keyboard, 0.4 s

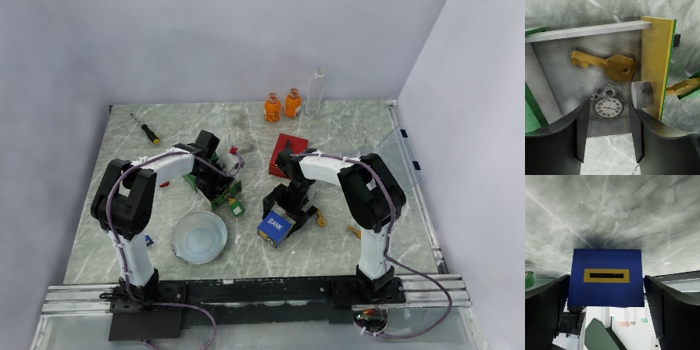R 53 916 381, -24 93 -29, 78 1 -63, 88. L -157 927 496, 29 94 17, 59 -4 -80, 46. Camera 952, 0 85 52, 100 0 0

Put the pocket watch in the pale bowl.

R> x41 L> x45
